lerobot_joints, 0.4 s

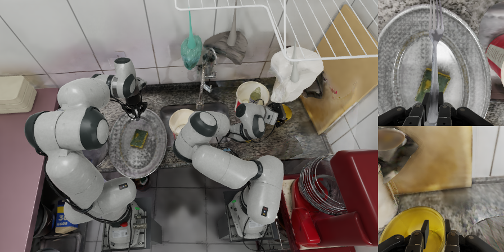R joints -113 -67 116 -150 31 182 78, 445 -581 243, 16 -84 -53, -99 -10 -14, 27. L joints 19 9 -27 -127 3 124 -14, 483 235 291, -19 1 -98, 5 -100 -2, 17. Camera -194 -17 1358, 48 -2 -87, -6 -100 -1
{"right_j1.pos": -112.7, "right_j2.pos": -67.4, "right_j3.pos": 116.3, "right_j4.pos": -150.2, "right_j5.pos": 31.2, "right_j6.pos": 181.5, "right_j7.pos": 78.0, "right_grip.pos": 30, "left_j1.pos": 19.1, "left_j2.pos": 9.0, "left_j3.pos": -27.2, "left_j4.pos": -127.3, "left_j5.pos": 3.4, "left_j6.pos": 124.1, "left_j7.pos": -13.8, "left_grip.pos": 19}

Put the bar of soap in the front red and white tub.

{"right_j1.pos": -102.5, "right_j2.pos": -50.8, "right_j3.pos": 107.1, "right_j4.pos": -158.4, "right_j5.pos": 25.1, "right_j6.pos": 176.5, "right_j7.pos": 65.0, "right_grip.pos": 30, "left_j1.pos": 19.1, "left_j2.pos": 9.0, "left_j3.pos": -27.2, "left_j4.pos": -127.3, "left_j5.pos": 3.4, "left_j6.pos": 124.1, "left_j7.pos": -13.8, "left_grip.pos": 0}
